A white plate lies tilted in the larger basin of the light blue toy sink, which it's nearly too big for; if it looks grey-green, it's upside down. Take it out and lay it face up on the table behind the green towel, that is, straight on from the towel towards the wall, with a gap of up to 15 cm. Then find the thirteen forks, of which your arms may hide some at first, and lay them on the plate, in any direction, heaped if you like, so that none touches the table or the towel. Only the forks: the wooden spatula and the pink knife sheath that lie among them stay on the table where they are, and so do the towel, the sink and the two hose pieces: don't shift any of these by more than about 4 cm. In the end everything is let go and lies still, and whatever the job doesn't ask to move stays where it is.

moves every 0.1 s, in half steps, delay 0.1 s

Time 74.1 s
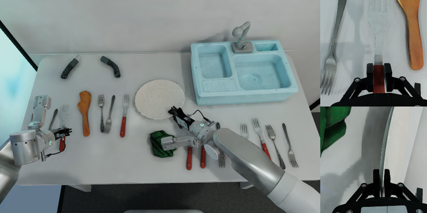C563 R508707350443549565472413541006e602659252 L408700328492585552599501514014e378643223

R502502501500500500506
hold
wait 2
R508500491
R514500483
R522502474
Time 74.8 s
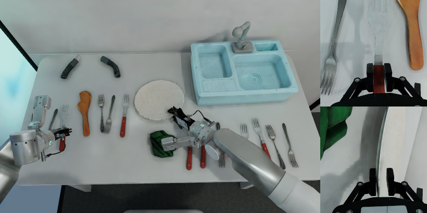C563 R509706349442549565472413541014e603659251 L408700328492585552599501514014e378643223

R525502471
R533492462
R539480455
R537462463496504502512
R532446475495508503512
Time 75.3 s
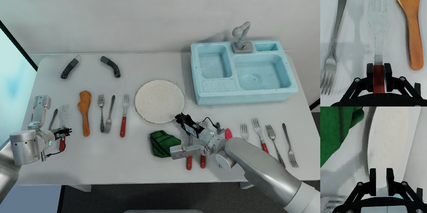C563 R516703341443549566473413541016e611655245 L408700328492585552599501514014e378643223

R523442483496508505508
R536468481491516511500
R551492478484526515500
R559506475481530515500
R556504475483528517500
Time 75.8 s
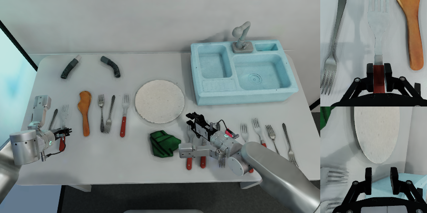C563 R526694337449550570488415552025e617649237 L408700328492585552599501514014e378643223

R556506475483528517500
R558506476483530514500
R556506475481530515500
R555506476483530517500
R558506476483530517500
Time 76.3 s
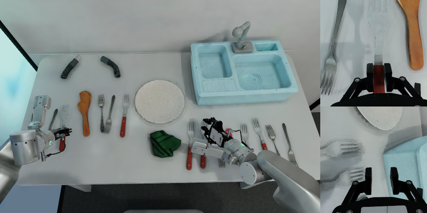C563 R541694332461554575518425564025e622645228 L408700328492585552599501514014e378643223

R556506475483528517500
R558506476483528514500
R558506476481530515500
R555504476483530517500
R558504476484530515500
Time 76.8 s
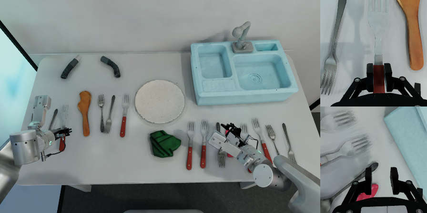C563 R555695327473560575547441565025e626637221 L408700328492585552599501514014e378643223

R558506476483528514500
R558506476481528515500e510460479
R558504476483530517500e510452482
R558504476483530514500
R556506475483528514500
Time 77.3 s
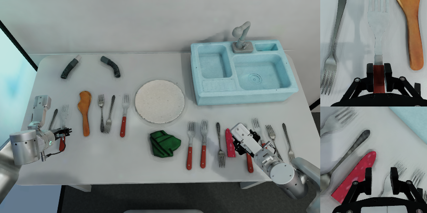C563 R570695322483568571573460556025e629626216 L408700328492585552599501514014e378643223

R557504478484528515500
R561506476481528513500
R564506479481530513500
R562504480483530514500
R560502480484528512500
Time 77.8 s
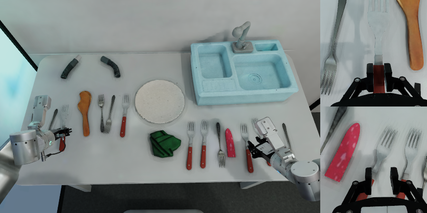C563 R583696316489577563590481538025e629606217 L408700328492585552599501514014e378643223

R539500489492516506500
R532500491492514506500
R532502488489518509500
R535500491492516506500
R526500491493512508500
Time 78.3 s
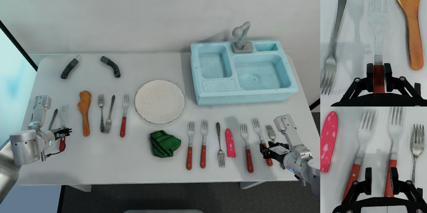C563 R593696313493582557597492524025e627598216 L408700328492585552599501514014e378643223

R517500496496506505500
R515500498496506502500
R514500493496508502500e501504490
R517498493497508503500e501502490
R515500495498508506500
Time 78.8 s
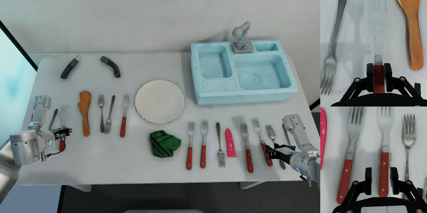C563 R597696312494584554598496517025e626596215 L408700328492585552599501514014e378643223

R515500495495508506500
R514500496496508505500
R508500499
R504500498
hold
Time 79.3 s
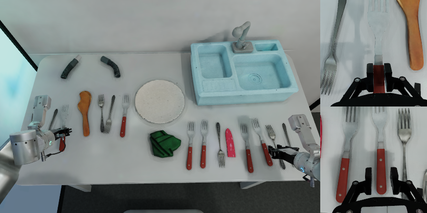C563 R599696311493585552599500512025e627596215 L408700328492585552599501514014e379643224

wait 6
R499514510 L519500509
R497530521 L538500517500502500490
R492546530 L561502524500506497490
R491552535 L569500528
R491556529 L572500531500504497490
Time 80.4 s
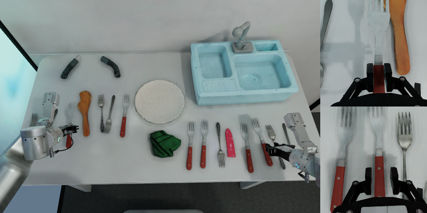C563 R599702315494585552599499512025e629607216 L416699331492585552599501513014e383649229

R494556522 L573500532e526520555
R496542510 L572498531501504498490e524510555
R497526503 L569498531502506501490
R499512502500500500475 L570500529
R497506500498500499475 L570500529498504499490
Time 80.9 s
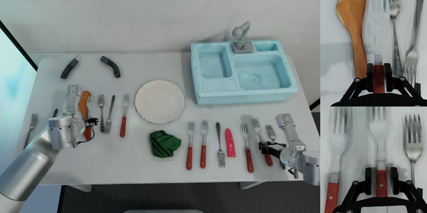C563 R599712319494585552599500512020e629624216 L433700339494585552600501510014e391656242

R500502500498500499485 L572498531e528496556
R500500500500500500486 L569498531501504498490e525486556
R500472500500500500486 L563498531502506501490
R500442500500500500486 L566500528
R500450503 L544500517
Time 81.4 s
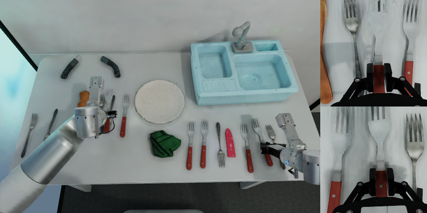C563 R598710318493585551599501511014e629624216 L450699347496585552600500507014e399657255

R484456512 L541500517500504500490e512476535
R461454517 L547502522e517470544
R462458522 L538498520
R454478526504500501490 L547500520500504500490
R442492529502502501490 L556502525
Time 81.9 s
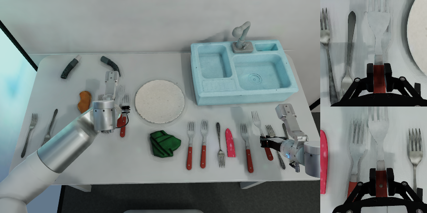C563 R594700321495586552599499511014e628625218 L461699352498585553600500504014e406654264

R424494535502502504490 L569500528500504500490e543478548
R427494537 L570500529e543470548
R427496535 L565496533500504503490
R430496534502502504490 L569500528
R430496534 L554524520500504500490
